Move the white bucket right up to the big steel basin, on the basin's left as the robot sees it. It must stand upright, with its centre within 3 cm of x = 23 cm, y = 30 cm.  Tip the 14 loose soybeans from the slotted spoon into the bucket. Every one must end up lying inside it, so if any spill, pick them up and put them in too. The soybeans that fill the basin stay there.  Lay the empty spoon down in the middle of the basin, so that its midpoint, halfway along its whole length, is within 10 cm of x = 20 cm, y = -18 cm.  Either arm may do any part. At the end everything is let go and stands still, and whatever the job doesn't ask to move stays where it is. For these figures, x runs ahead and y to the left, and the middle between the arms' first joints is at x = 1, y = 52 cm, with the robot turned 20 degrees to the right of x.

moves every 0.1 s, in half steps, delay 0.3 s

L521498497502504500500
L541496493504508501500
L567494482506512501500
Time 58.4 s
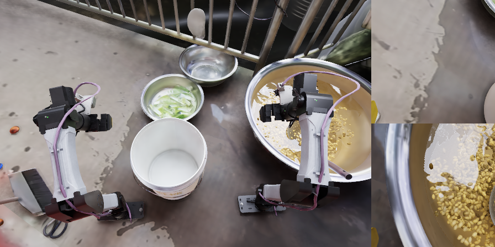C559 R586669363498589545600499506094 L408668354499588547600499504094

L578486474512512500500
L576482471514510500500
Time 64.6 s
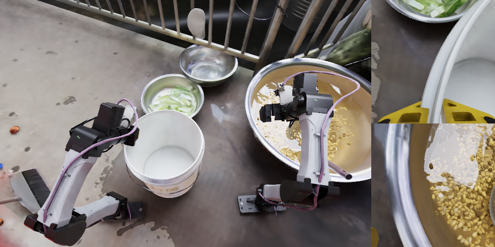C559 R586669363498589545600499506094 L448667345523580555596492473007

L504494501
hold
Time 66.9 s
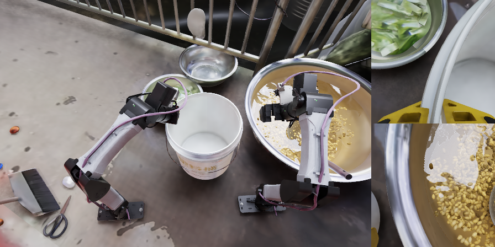C559 R586669363498589545600499506094 L486670367529580553594486470007

L530516534507494505493
L523520529507494505493
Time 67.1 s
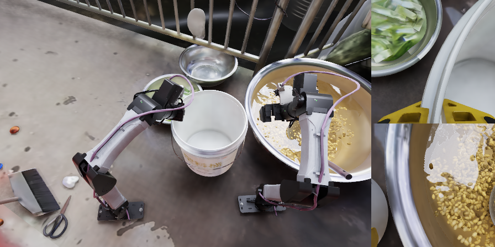C559 R586669363498589545600499506094 L492670371529580553594486470007

L519518527507494505493
L515520524509494505493
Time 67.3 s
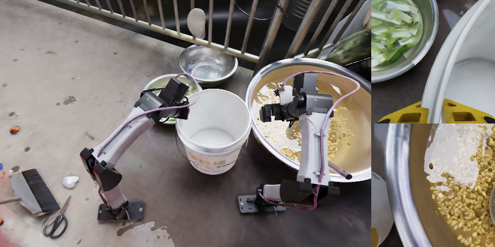C559 R586669363498589545600499506094 L495672372529580552594486470007

L510520519509494505493
L506520517510494503493
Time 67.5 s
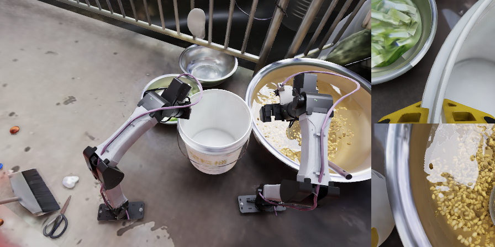C559 R586669363498589545600499506094 L496673373528580552594486470007

L502526514507494505493
L498528512507494507493
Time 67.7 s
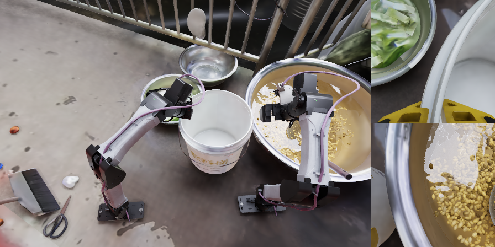C559 R586669363498589545600499506094 L498675374528580553594486470007

L495526507507494507493
L495524507507494505493
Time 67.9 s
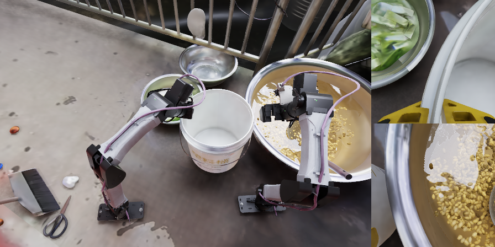C559 R586669363498589545600499506094 L498676375529580553594486470007

L495514507507494505540
L493504505509496505540
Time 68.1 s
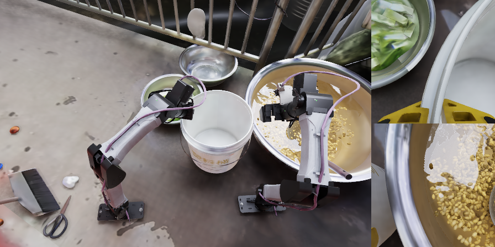C559 R586669363498589545600499506094 L498678375528580553595486470007

L483512504506496513528
L462536499500494528500
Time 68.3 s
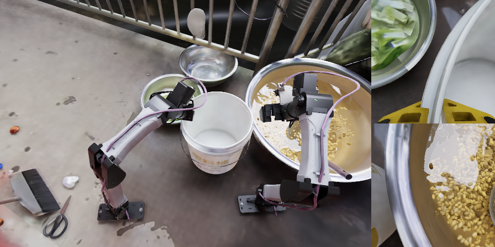C559 R586669363498589545600499506094 L500679376531579553594482471019

L454560494495496538500
L453570492493496541500
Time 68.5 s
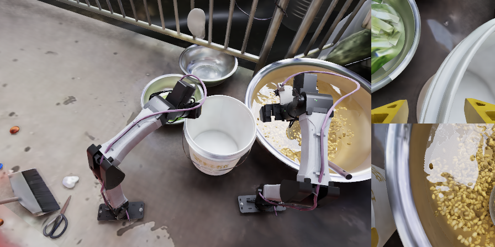C559 R586669363498589545600499506094 L504673376540572557592474469046

L450568494493496541500
L452564494493496537500
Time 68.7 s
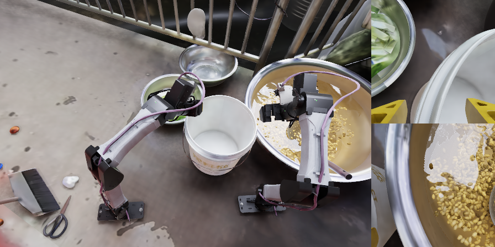C559 R586669363498589545600499506094 L505671377541571558591472470046

L458552495494496531500
L468538496495496524500
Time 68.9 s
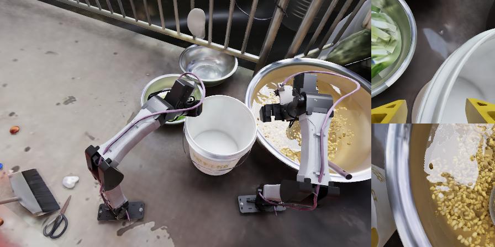C559 R586669363498589545600499506094 L504673377539572558592475470046

L478522497496496516500
L488514500497496508500
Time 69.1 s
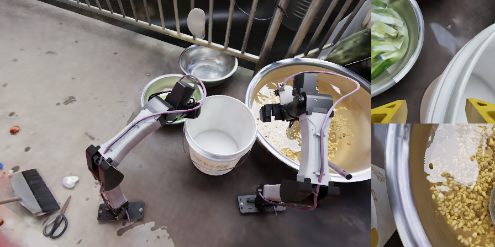C559 R586669363498589545600499506094 L501677376533576557594482470046

L490512499497496508500
L494512499497496506500
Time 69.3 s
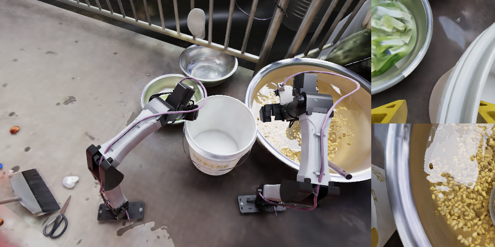C559 R586669363498589545600499506094 L500678376530577556594485470046

L494510501
L496506503
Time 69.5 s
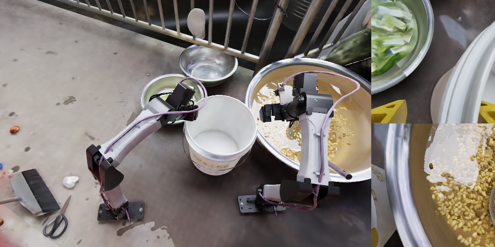C559 R586669363498589545600499506094 L499678375529577556594486470047

L498502504
L498502504
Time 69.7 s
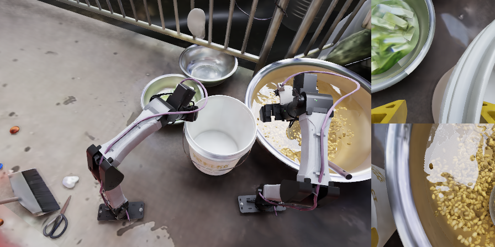C559 R586669363498589545600499506094 L499679375528578556595488470047

L498500504
L498500504
